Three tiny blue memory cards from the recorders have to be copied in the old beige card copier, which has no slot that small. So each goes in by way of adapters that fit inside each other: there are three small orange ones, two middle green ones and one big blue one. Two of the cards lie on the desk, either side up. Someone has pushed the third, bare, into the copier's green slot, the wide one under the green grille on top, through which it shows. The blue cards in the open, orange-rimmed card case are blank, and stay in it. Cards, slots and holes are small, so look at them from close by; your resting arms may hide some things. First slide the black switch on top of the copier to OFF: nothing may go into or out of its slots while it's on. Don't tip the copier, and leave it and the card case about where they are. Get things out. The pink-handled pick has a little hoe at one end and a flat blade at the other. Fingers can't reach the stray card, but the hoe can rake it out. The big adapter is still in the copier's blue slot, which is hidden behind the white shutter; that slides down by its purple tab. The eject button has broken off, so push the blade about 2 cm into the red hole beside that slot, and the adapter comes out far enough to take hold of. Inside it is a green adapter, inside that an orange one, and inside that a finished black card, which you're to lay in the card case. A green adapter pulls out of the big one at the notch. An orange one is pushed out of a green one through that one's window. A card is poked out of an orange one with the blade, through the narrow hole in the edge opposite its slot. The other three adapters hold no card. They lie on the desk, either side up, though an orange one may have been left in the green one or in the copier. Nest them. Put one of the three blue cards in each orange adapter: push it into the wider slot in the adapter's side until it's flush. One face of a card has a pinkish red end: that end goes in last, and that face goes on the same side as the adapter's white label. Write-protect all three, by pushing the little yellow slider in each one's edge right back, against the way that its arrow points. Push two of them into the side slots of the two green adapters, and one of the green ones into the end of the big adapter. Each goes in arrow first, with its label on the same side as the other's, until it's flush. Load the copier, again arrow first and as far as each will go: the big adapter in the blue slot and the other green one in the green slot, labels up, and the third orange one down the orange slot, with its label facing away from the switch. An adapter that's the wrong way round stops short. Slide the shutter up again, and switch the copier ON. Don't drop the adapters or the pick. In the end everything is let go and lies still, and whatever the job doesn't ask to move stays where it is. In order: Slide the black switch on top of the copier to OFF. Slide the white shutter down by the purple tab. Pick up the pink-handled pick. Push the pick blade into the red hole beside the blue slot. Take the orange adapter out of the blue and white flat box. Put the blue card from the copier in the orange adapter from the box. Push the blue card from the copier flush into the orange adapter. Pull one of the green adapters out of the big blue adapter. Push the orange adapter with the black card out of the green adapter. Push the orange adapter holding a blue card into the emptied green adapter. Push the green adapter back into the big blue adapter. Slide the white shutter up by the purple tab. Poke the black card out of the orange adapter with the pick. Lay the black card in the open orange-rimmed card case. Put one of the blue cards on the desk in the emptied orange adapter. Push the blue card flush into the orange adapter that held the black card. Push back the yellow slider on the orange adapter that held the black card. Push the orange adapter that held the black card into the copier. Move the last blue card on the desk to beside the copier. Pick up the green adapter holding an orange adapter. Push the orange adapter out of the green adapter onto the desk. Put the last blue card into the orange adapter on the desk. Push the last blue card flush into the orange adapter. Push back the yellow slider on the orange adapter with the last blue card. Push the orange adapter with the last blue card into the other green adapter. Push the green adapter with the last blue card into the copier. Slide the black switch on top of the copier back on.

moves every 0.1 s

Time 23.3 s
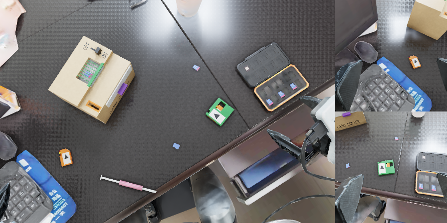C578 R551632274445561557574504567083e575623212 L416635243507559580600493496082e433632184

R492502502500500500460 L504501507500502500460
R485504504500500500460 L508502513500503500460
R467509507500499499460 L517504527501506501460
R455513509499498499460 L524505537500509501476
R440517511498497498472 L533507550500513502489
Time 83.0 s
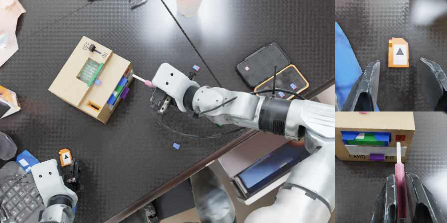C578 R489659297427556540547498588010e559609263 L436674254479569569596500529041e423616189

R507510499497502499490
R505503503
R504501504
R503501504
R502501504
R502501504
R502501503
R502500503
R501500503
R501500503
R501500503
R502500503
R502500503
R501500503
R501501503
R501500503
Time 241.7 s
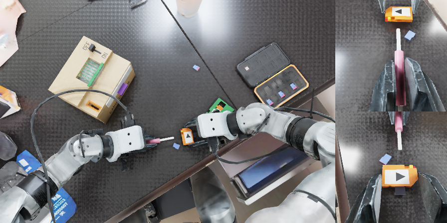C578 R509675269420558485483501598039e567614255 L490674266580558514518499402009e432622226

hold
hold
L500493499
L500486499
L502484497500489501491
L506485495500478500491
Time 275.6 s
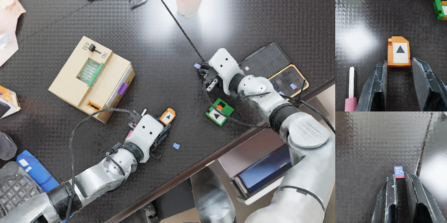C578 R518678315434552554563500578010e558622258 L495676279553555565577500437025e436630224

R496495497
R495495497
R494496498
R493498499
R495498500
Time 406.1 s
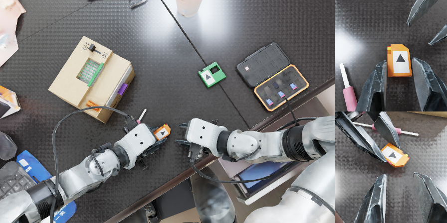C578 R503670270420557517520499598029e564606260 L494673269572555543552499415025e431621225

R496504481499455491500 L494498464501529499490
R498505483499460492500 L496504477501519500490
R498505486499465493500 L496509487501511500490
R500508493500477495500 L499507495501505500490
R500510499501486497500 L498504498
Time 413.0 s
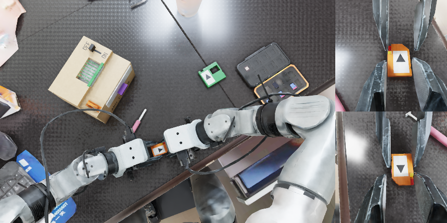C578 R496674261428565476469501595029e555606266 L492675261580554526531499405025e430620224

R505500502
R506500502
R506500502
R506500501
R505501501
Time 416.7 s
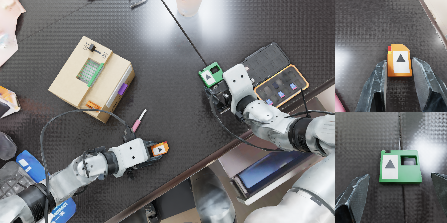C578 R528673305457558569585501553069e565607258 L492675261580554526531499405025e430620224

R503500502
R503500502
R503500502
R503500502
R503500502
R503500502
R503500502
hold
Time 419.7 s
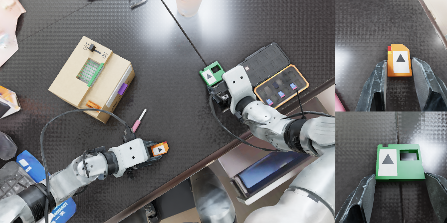C578 R529677306458558570586501551053e564611258 L492675261580554526531499405025e429620224

R499498499
hold
hold
R499493499 L500493500
R499487499 L500486500
R491477497503499501490 L496474507504498501490
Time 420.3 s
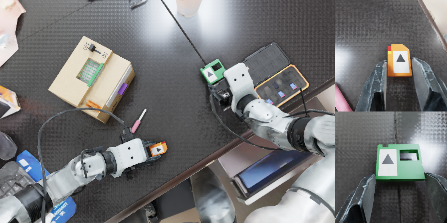C578 R529674306458558570586500551053e565608258 L492674261579555526531500405025e429619223

R482473494505498503490 L493466515507495502490
R463472489511496507490 L483463531514490506490
R448472486517495511490 L477464542519487508490
R437472485521494514490 L472466549523485510490
R437470485522494514490 L470466551524486511490
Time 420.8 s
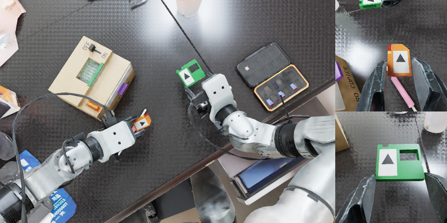C578 R511663301449538577584500555053e562611260 L482658277566554552545527415025e425609222

R446472488520495512490 L478471545520488509490
R455475490517496510490 L485477540517490508490
R468481493513497508490 L496488530510494505490
R476485494510498506490 L505494522506497503490
R488490497506499503490 L504496514503498501490
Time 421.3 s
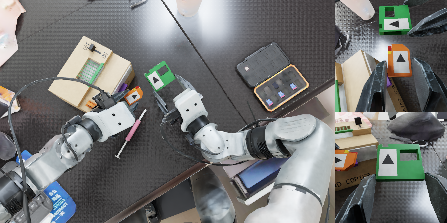C578 R495656298443516580581499558053e555619261 L479653289557549566549544425025e427608226

R493493498503499502490 L500495509
R497496499 L498494506
R497497499 L499495505
R497497498 L499495505
R497497498 L500494504
R497497498 L500495504
R497497498 L500494504
R497497498 L501494504
R497497498 L500494504
R497497498 L501494504
R497497498 L500495504
R497498498 L500495504
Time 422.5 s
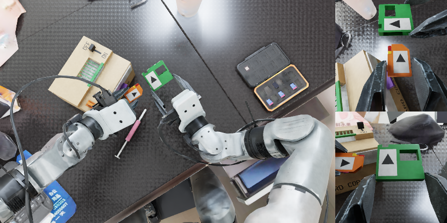C578 R495655298442514581581499558053e555620262 L479653290555550567550545426025e427608226

R498499499 L501495504
L501495503
L500495503
L500494504
L500495503
L500495503
L500495503
L500495503
L500495503
L500495503
L500496503
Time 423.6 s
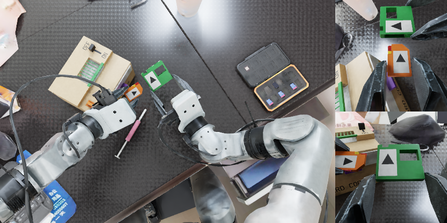C578 R494655297442514580581499558053e555620262 L479652291555549567550545426025e427608226

L500498502
hold
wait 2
L502500502500500499490
L505500504501500498490
L506500506
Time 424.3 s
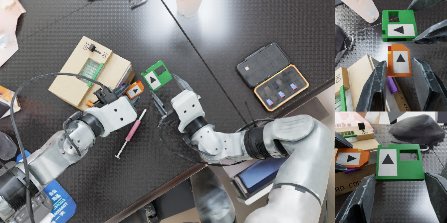C578 R494655297442514580581499558053e555620262 L480652292556547568550546427025e428608227

L506501506502499498490
L502502503
L501502501
hold
L500502500
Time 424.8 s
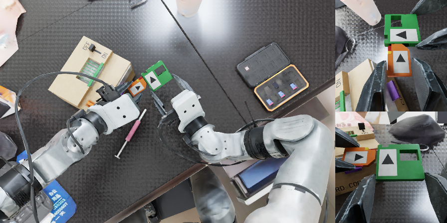C578 R494655297442514580581499558053e555620262 L481652293556545569552546428025e429609228

L500502499
L500502499
L500502499
L500502499
L500502499
L500502499
L500502499
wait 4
L501501500
hold
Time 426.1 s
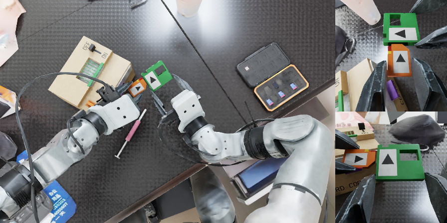C578 R494655297442514580581499558053e555620262 L481652293556546569552546428025e429610228

hold
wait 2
L502500501
L503500502
L504500503
L504500504
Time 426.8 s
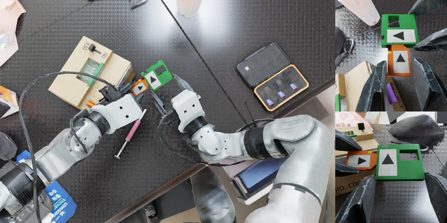C578 R495655298443514581581499558053e555620262 L482653294556546569551546428025e430610229

L504499504
L503499505
L504499505
L505499505
R498499499 L503499503
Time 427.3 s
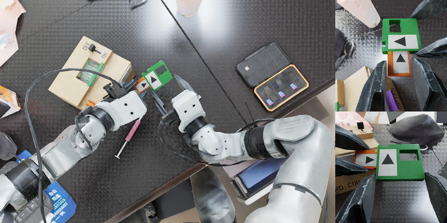C578 R495655298443514581581499558053e555620261 L484653295556545569551547428025e431611231

L501499502
hold
hold
hold
hold
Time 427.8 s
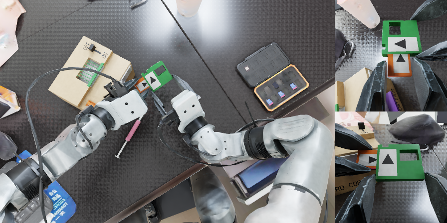C578 R494655297442514580581499558053e554620262 L484653296556545569551546428025e431611231

hold
hold
L500500500500500500514
L500500500500500500509
L500500500500500500507
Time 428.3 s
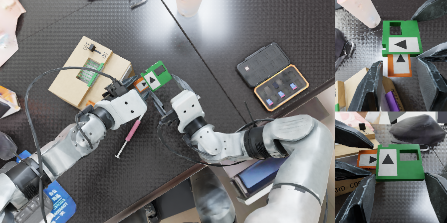C578 R494655297442514580581499559053e554620262 L484652296556545569552546428034e431611231

hold
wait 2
L494500496501500498500
L487500492502501497500
L484500489503501496500
L486500488504503496500
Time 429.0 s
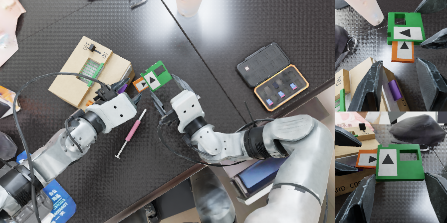C578 R494655297442514580581499559053e554620262 L479652294557542571554545429034e429611228

L493501491503502498476
L498501495502502499476
L500502497501501500486
L500502497
L499503497
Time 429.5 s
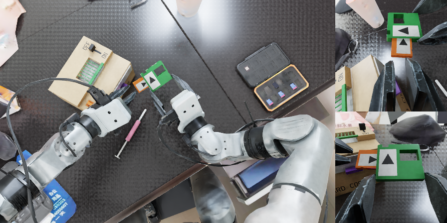C578 R494655297442514580581499559053e554620262 L478652293559539571554546429010e428612225

L499503498
L499503498
L500503498
L500503498
L500503498
L500503498
L500503498
L500503498
L500502498
hold
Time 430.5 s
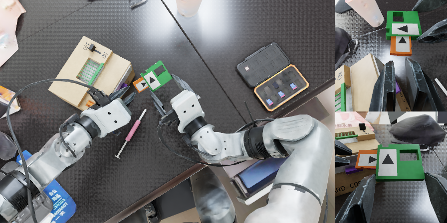C578 R494655297442514580581499559053e554620262 L478652292559539571554546430010e428612225

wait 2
L502500500
L505500502
L506500502
L506500504
L504499505
L505498506
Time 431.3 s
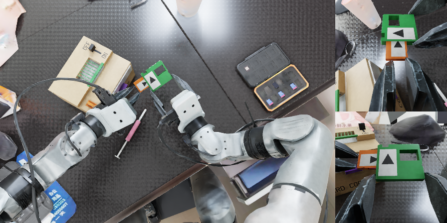C578 R494655297442514581581499558053e554620262 L481653293560540570553546429010e429613227

L504497507
L505497507
L505496508
L505496508
L505495508
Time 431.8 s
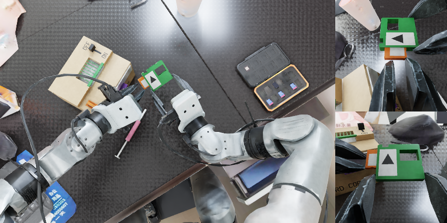C578 R495655298443514581581499558053e554620262 L483653295560540570552546428010e430613229

L503495507
L503495507
L504495507
L505494507
L505494507
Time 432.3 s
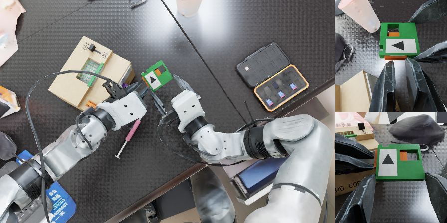C578 R495655298443514581581499558053e554620262 L485653296559540570552546428010e432613230

L505494507
L505495507
L505494507
L506493507
R498500499 L505492506
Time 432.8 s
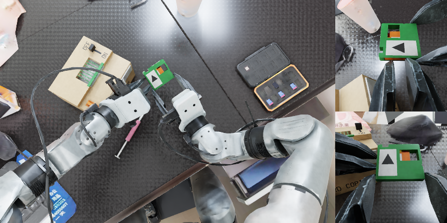C578 R495655298444514582582498557053e555620262 L487653297558541570553546429010e433613232

R497500498 L504492505
R497500498 L504492504
R497500498 L504492504
R497500498 L502492502
R497500497 L500492501
R497500497 L499492499
R498500498 L499493498
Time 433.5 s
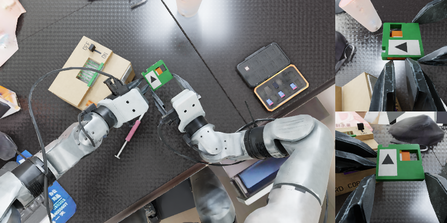C578 R495655298443514581581499558053e555620262 L485653297558541570553546429010e432613231

L499493497
L498494497
R502500501 L498496496
R503500502 L498498497
R503500502 L499499498
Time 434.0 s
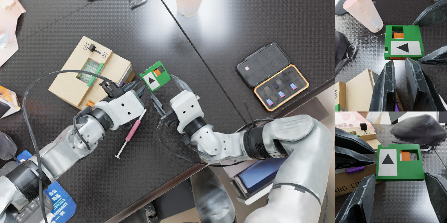C578 R494655297442514580581500559053e554620262 L484652296558540571554546430010e431613230

R503500502
R503500502
R503500502
R503500502
R503500502
R502500501
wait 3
L495500495
L489501491499499500500
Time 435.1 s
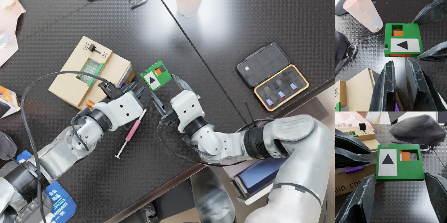C578 R494655297442514580581499559053e555619262 L483651295559539571554546430010e430612228

R500492500 L484505476495492497500
R500484500 L484510463491486495500
R488477499496494495490 L479517449485478491500
R475476497490488490490 L478520441481473489500
R458493494482479482490 L467524447478469486500
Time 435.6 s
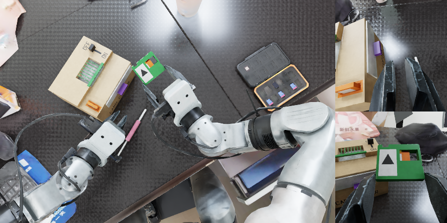C578 R488644298436520574575495566053e554610266 L472657277541547578577529443010e423610215

R447512489475474476490 L460525455476467485500
R451524489475475476490 L455524473478468486500
R460524492478479478490 L457521484481471487500
R479522498486489487490 L467516492486479490500
R490518502493496494490 L473513495489484494500
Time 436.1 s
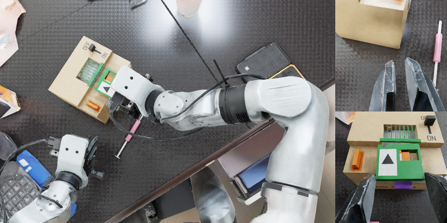C578 R471652293428556540548498588053e543599272 L454664268518562576597503475010e420608205

R498510504 L486509497493492496500
R498502504 L494506497496496498500
R498497504 L496504498
R498497503 L498503498
R498497503 L498503497
R498497503 L498503497
R498497503 L498503497
R498497503 L499503497
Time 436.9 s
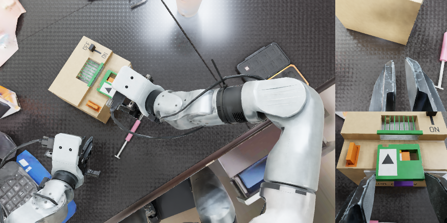C578 R471655294429558540548499588053e542601272 L452665268516564575598500479010e420607204

R498497503 L499503498
R498497502 L499503498
R498497501 L499503497
R498498500 L499504497
R498498500 L499503498
R498498501 L499503497
R498498501 L499504497
R499498501 L499504497
R499498500 L499503498
R499498500 L499503498
R499498501 L499504497
R499498501 L499504497
R499498501 L499503498
R499498501 L499503497
R499498501 L499503498
R499498501 L499504497
L499504497
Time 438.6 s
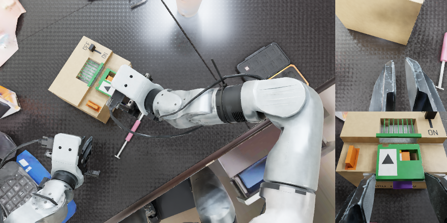C578 R470654294428557540548499588053e541601272 L452665268516564575598500480010e420607204

L499503498
L499503498
R498500501 L499504497
R496501503 L499503497
R495501504 L499503498
R495501504 L499504497
R497501503 L499504497
R499500502 L499503498
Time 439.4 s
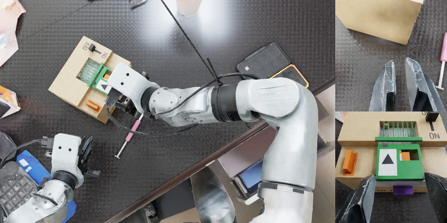C578 R469654296428557540549499587053e540602272 L452665268516564575598500480010e420607204

L500503498
L499504497
L499503498
L499503497
L499504497
L499504497
L499504497
L499504497
L499504497
L500503498
L500502499
L500502499
L500502499
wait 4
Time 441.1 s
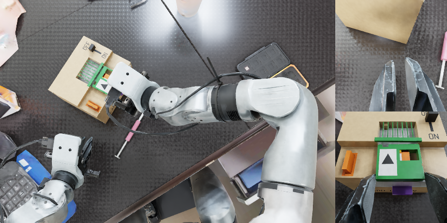C578 R469654296428557540548499587053e540601272 L452666268516565575598500480010e420607204

hold
R498500501
R497500501
R495500502
R495500501
R495500501
R500500500
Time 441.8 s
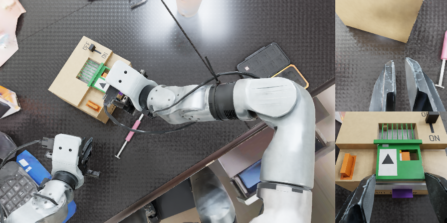C578 R468655296428557540549500587053e539602272 L452666267515565574598500480010e420607204

R500500500
hold
hold
hold
R503500499
R506500497
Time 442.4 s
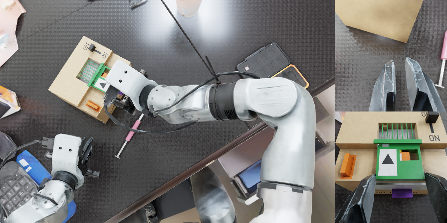C578 R468654297428557540549500587053e539602272 L452666267516565574598500480010e420607204

R508500496
R507501494
R504502494
R502502496
R501502497
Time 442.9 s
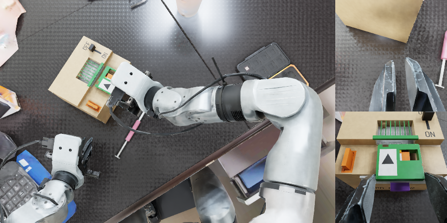C578 R470654296428557541549499587053e541601272 L452666267516565574598500480010e420607204

R501502498
R500502498
R500502498
R500502498
R500502498
R500502497
R500502497
R500502498
R500502498
R500502498
R500502499
R500502499
R500502498
R500502498
R500502498
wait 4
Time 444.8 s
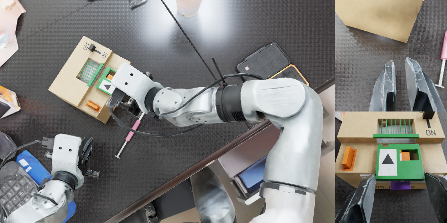C578 R470654295428557540549499587053e542601272 L452666267516565574598500480010e420607204

hold
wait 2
R498500500
R496500501
R495500502499500500490
R495499503
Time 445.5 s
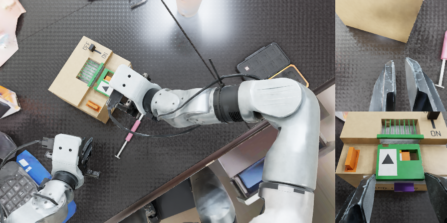C578 R469655295428557540548499588053e541602272 L452666267516565574598500480010e420607204

R497499503
R499499502
R500499502
R500499502
R500499502
R500499502
R500499502
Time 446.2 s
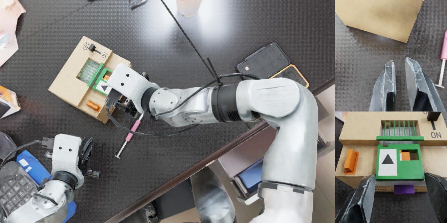C578 R469655295428557540548499588053e540602272 L452666267516565574598500480010e420607204

hold
hold
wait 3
R500499501
R500499501
hold
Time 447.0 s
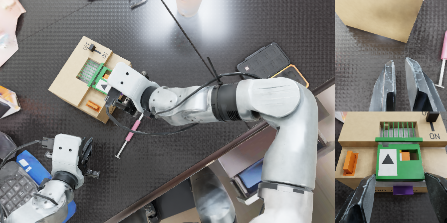C578 R469654296428557540548500588053e540601272 L452666267516565574598500480010e420607204

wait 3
R499500502
R497500503
R496500503
R495500502
R496499501
